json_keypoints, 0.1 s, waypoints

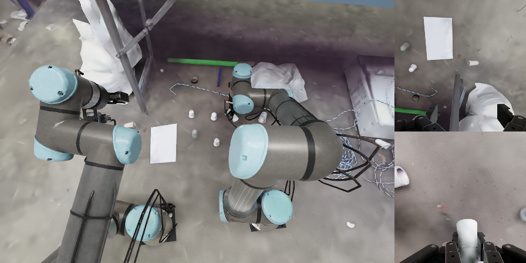R 474 -185 86, -4 1 -100, -61 79 3, 29. L 374 304 428, 50 1 -87, 1 100 1, 88. Camera -86 40 1007, 47 -3 -88, -11 -99 -2
{"right": {"points": [478.2, -186.0, 206.2, 488.8, -204.5, 85.6, 458.7, -165.7, 87.0]}, "left": {"points": [313.8, 303.2, 531.6, 374.3, 357.7, 428.4, 373.3, 250.2, 427.1]}}

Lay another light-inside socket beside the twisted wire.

{"right": {"points": [516.4, -146.5, 214.4, 483.0, -181.4, 104.2, 471.0, -165.4, 104.5]}}
